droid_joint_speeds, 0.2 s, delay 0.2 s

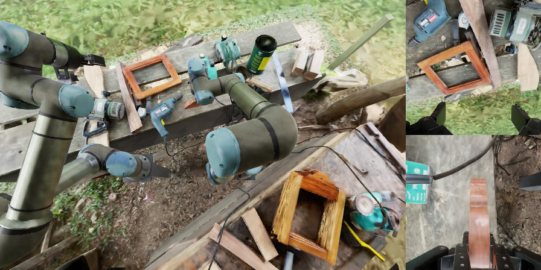R joints 106 -86 122 -127 -90 -87, 392 -56 91, 0 0 -100, -98 -22 0, 25. L joints 72 -126 111 -105 -82 -15, 380 360 433, 50 -1 -86, 0 100 -1, 87. Camera -85 -76 989, 28 -1 -96, -1 -100 0

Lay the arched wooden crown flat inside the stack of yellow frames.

[0.04, -0.07, -0.02, 0.09, 0.00, 0.04, 1.00, 0.00, 0.00, 0.00, 0.00, 0.00, 0.00, 0.00]
